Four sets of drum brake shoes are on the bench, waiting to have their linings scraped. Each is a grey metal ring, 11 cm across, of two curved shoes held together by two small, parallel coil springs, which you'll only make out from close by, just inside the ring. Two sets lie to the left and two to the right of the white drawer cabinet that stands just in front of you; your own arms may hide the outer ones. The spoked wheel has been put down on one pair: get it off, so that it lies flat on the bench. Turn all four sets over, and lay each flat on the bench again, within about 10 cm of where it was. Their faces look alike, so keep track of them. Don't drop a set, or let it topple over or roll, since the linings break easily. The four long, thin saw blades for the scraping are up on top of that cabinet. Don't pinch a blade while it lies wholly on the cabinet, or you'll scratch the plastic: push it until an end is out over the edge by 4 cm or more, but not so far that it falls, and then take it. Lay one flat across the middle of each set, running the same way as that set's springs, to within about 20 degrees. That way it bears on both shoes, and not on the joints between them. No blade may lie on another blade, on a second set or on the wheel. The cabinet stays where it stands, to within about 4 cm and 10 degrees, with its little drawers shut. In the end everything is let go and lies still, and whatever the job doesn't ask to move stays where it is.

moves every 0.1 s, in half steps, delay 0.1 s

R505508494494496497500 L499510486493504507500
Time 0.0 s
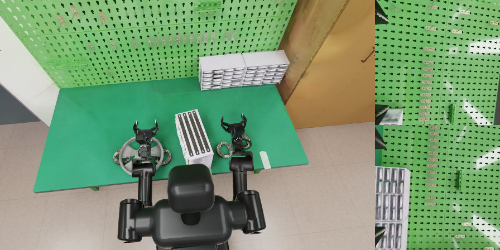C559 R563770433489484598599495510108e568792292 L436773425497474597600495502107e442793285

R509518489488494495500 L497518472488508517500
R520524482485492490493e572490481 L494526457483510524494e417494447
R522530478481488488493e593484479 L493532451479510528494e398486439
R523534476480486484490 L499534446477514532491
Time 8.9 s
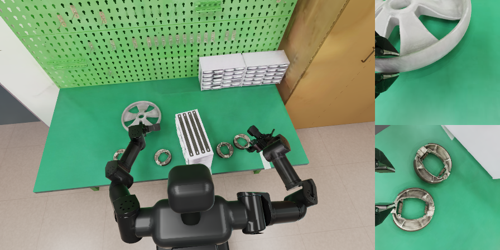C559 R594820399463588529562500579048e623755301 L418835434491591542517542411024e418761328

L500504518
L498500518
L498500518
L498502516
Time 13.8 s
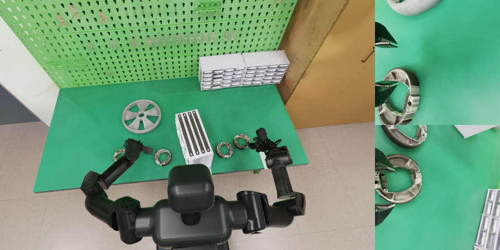C559 R601828413463569563584496554048e613770296 L396830400457585530475521405052e392757307

R510512519511514509500 L465502446490514521500
R505512515507512509500 L469502453492510519500
R505510511505510507500 L478504458492508515495
R505504513508508505500 L478502462492508515495
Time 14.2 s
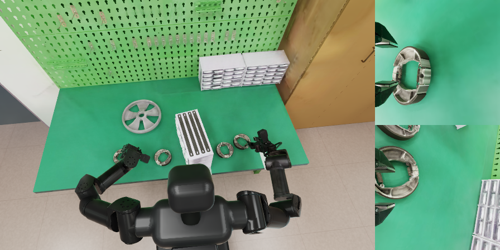C559 R603830416465563569588498547048e610773295 L390830390448581529466512407051e388755301

R505506511506508505500 L478502464493508513500
R503506508504506504500 L483502472495508510500
R501502506504504504500 L488502481497506508500
R502502504502504502500 L490502483497504508500
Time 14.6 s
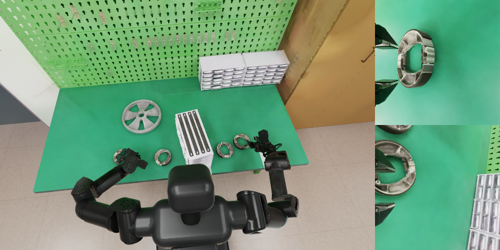C559 R604831418466560573590498543048e608775295 L386830384443577529461505408047e385753298

R502502504502504502500 L492500483497502506500
R502504504502504504500 L491500485497502506500
R502502504 L491500487497504506500
R502502504502504502500 L491502487497504506500
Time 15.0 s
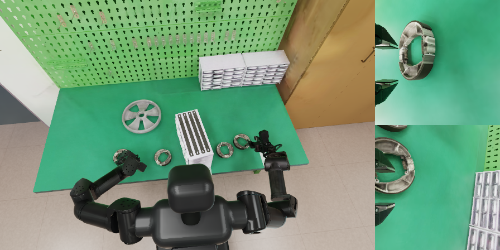C559 R604831419467559574591499541048e607776296 L384830381441575529459502409047e384752296

R501500506504504502500 L491500487497502506500
L495502491
hold
hold
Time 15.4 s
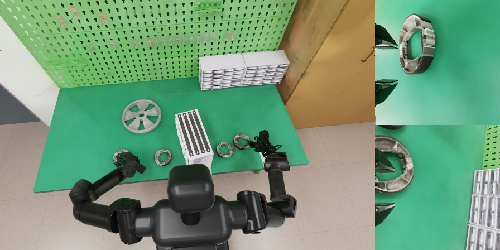C559 R605832419468557575592499540048e606776296 L383831379439574528457499410047e383752295

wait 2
R495516510500498500500 L490516499
R490532517500496500500 L482532496
R484542518 L484542496
R486540519 L486544501
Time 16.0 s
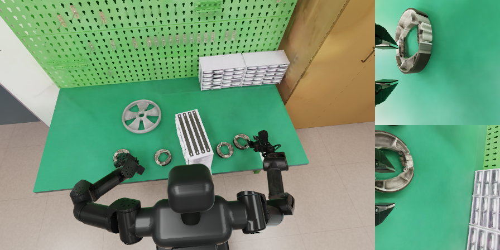C559 R604835422467557575591499541048e604777299 L381834379439574529457500410047e384753295

R488536517 L488540503
R488534517 L490536503
R491520509500498500460 L496522502500500500460
R494506503500498500460 L500508498500500500460
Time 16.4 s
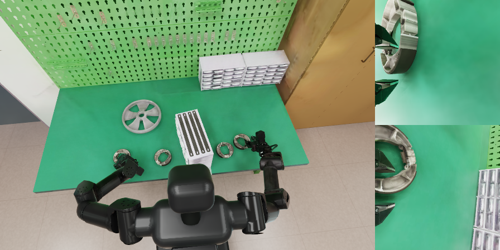C559 R602842425467557575591499541043e600777305 L378842380439574529457499410042e386756296

R498502500500498500463 L500502500500500500464
R498504498498498500475 L500500500500500498474
R498504498498500500475 L500500500500500498475
R498502498498500500475 L502500500500500500474
